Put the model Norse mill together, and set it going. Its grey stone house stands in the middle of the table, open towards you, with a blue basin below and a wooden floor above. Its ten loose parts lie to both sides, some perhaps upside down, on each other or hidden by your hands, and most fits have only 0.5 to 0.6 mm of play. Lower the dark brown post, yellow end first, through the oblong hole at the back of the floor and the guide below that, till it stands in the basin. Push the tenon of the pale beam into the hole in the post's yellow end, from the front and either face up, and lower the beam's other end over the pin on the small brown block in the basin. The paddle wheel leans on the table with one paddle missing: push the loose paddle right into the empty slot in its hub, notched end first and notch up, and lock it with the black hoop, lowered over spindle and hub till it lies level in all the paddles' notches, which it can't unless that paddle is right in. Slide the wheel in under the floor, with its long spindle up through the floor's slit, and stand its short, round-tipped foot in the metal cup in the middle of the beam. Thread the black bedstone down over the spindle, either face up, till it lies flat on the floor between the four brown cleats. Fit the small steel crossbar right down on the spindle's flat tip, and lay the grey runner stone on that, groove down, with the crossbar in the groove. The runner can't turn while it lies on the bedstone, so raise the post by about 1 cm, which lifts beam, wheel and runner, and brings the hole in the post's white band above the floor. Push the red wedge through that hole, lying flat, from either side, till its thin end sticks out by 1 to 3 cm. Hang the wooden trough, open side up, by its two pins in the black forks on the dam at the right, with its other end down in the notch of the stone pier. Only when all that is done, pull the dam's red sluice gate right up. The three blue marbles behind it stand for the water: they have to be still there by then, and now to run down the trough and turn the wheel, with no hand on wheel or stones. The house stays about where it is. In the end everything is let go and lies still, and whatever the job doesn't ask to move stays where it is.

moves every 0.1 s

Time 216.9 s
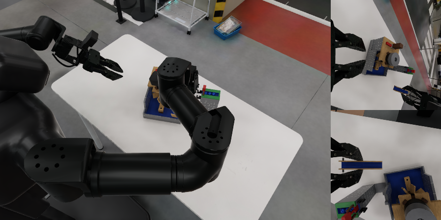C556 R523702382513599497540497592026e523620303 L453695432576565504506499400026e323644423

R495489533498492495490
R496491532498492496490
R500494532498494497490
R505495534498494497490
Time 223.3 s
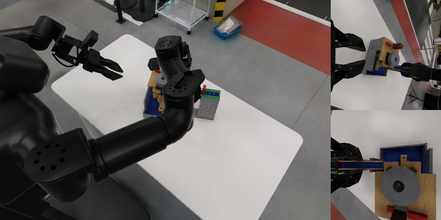C556 R527709414525597495521500598026e510623335 L453695432576565504506499400026e323644423

R500500500
R500500500
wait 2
R499496500
R499492500
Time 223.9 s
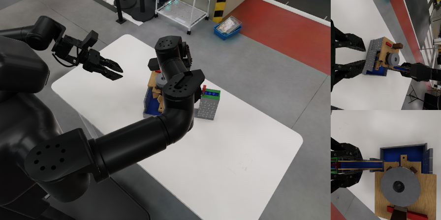C556 R527709414525597495520500598026e510623335 L453695432576565504506499400026e323644423

R500489500
R501488500
R501488500
R500487501
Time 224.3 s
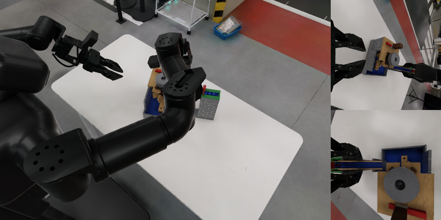C556 R527705414525597494520501598026e511621334 L453695432576565504506499400026e323644423

R500491501
R500496501
hold
hold
R499500500501501505490
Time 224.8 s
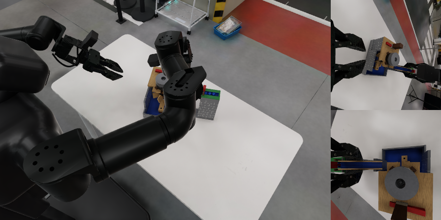C556 R527703414524597495520500598026e511621334 L453695432576565504506499400026e323644423

R499502500502501510490
R503502500502501507490
R504501499
hold
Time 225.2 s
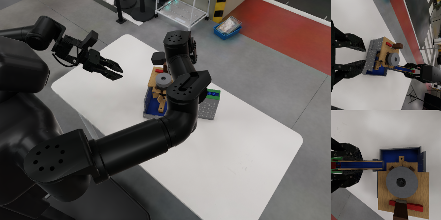C556 R527704414516599496521500598026e512621332 L453695432576565504506499400026e323644423

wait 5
R500502500
R500504500499500499490
R500504500
R499503500
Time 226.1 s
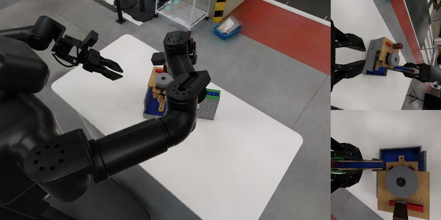C556 R527705414516599496521500598026e512622333 L453695432576565504506499400026e323644423

R500503499
R501503499
R501502499
R500501500
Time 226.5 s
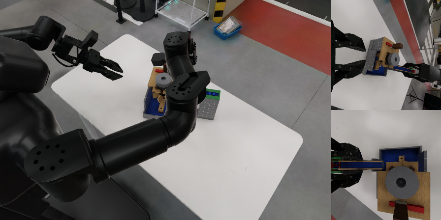C556 R527705414516599496521501598026e512622333 L453695432576565504506499400026e323644423

R500502500
R501502500
R501501499
R500501499
hold
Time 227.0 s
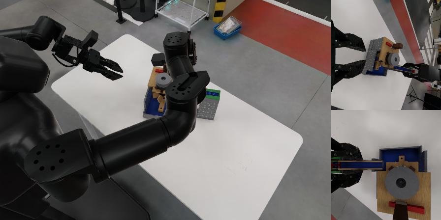C556 R527706414517599496521501598026e511622333 L453695432576565504506499400026e323644423

hold
R500502500
R500502500
R500502500
R500502501
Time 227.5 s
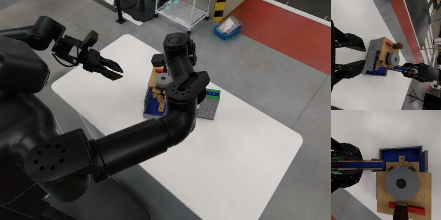C556 R527706414517598496521501598026e511623333 L453695432576565504506499400026e323644423

R500502501
hold
R500502500
R500502500
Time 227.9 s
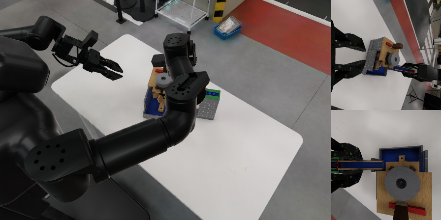C556 R527707414517598496521501598026e511623333 L453695432576565504506499400026e323644423

R500502500
hold
R500502500
R499502501
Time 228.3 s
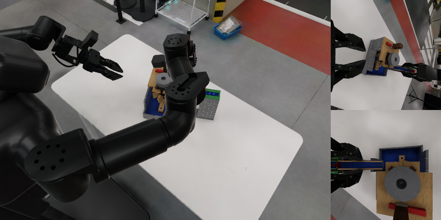C556 R527708414517598496521501598026e511623333 L453695432576565504506499400026e323644423

R500502501
R500500500
hold
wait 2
R500499500
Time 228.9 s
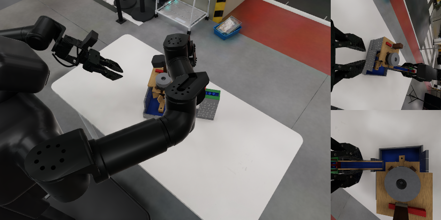C556 R527708414517598496521501598026e511623333 L453695432576565504506499400026e323644423

R500497500
R500497500
R501498500
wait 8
R500501500
hold
R499502500
R499502500
R499503501
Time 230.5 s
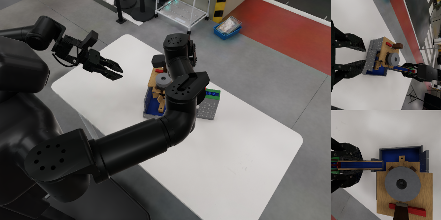C556 R527707414517598496521501598026e511623333 L453695432576565504506499400026e323644423

R499502501
R499502501
R500502500
R500502500
R500503499
R499503499
R499503499
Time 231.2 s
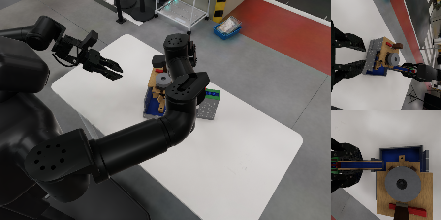C556 R527708414517598496521501598026e511623333 L453695432576565504506499400026e323644423

R499503500
R500503500
R500504500
R500504500
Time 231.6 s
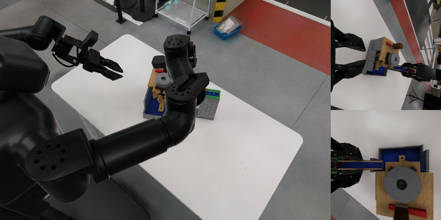C556 R527709414517599496521501598026e511624333 L453695432576565504506499400026e323644423

R500505500
R500506500
R500505500
R500504500
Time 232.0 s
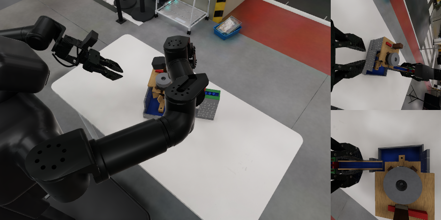C556 R527710414517599496521501598026e511624334 L453695432576565504506499400026e323644423

R500503500
hold
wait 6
R500500500500500500514
R500500500500500500514
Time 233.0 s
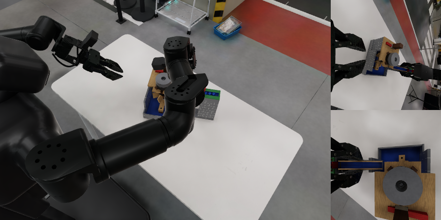C556 R527711414517598496521501598026e511625334 L453695432576565504506499400026e323644423

R500500500500500500512
R500500500500500500505
hold
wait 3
R498486500
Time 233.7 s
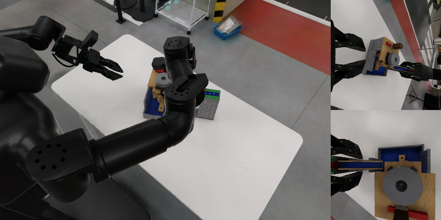C556 R527710414517598495521501598038e511624333 L453695432576565504506499400026e323644423

R496472501501501501500
R498466502506506504500
R500468501510511506500
R503472499511513507500
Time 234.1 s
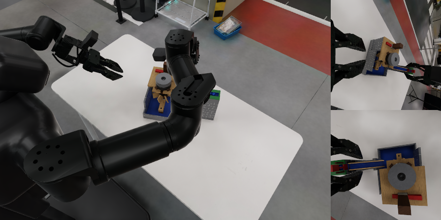C556 R526699414511599503531494595038e515621328 L453695432576565504506499400026e323644423

R502472500512512508500
R503475499513513508500
R504479497512513508500
R504485495512513508500
